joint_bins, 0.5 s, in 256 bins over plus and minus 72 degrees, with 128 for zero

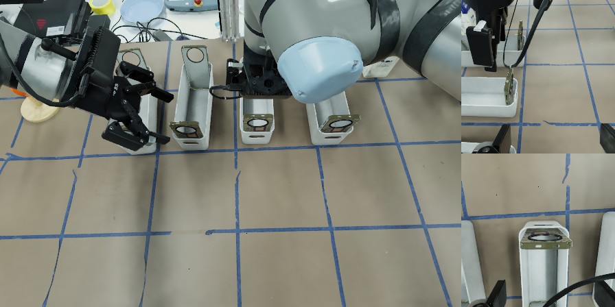R joints 108 -73 86 -112 -93 199, 580 -65 237, 14 0 -99, 4 100 1, 87. L joints -83 -88 -106 -84 46 100, 477 112 302, 0 -71 -71, -100 -1 0, 88. Camera 224 -14 693, 42 4 -91, -2 -100 -5

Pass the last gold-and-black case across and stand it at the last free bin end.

done
